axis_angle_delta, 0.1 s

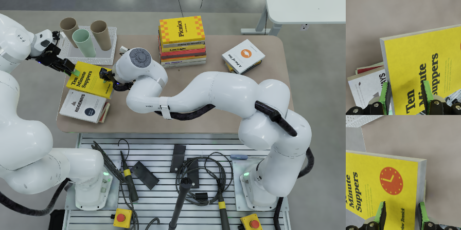R 350 286 213, 25 49 -84, -19 -82 -54, 46. L 396 453 216, -4 -51 -86, -31 -81 50, 46. Camera -215 16 1171, 40 0 -92, 0 -100 0

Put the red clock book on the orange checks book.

right position: 1.9 -1.5 2.6; rotation: 0.55 -0.20 0.81 2.4
left position: 1.0 -3.6 2.4; rotation: -0.80 0.40 0.44 2.2; gripper: 4.6
